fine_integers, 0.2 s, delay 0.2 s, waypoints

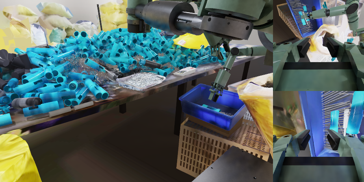R 396 -340 -151, 6 45 -89, -7 -89 -46, 44. L 307 -198 169, -14 -63 -76, -17 -74 65, 44. Camera -139 767 329, 71 -61 -35, -65 -76 0
39598,-33977,-15119,-26674,1165,-521,4394,30651,-19844,16909,24230,-2681,-985,4351

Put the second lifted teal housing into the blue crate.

39280,-33283,-10134,-25563,1580,-726,4614,30313,-19867,16440,24320,-2784,-1003,4302
